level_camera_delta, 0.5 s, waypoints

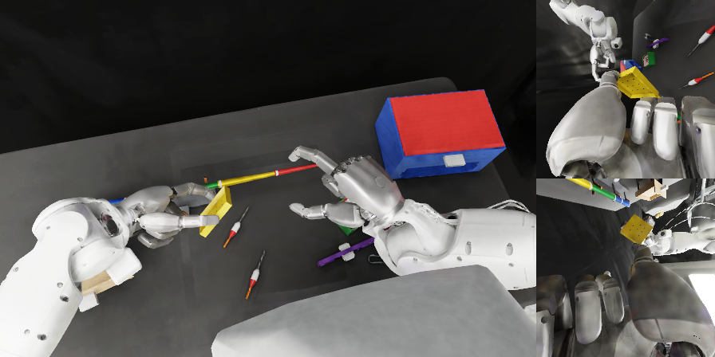R 52 628 260, -87 43 23, 2 49 -87, 71, tips -51 -55 202, -49 -137 201, -19 -77 100, 0 -79 94, 19 -84 81. L -102 667 215, 93 32 -14, -14 71 69, 71, tips -53 60 200, -53 144 200, -17 76 101, 2 78 95, 22 81 85. Camera 875, 0 92 39, 100 0 0

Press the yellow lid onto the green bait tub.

R437427487518497564523t495511499i494487498 L540398523469499438457t500500500i500500500
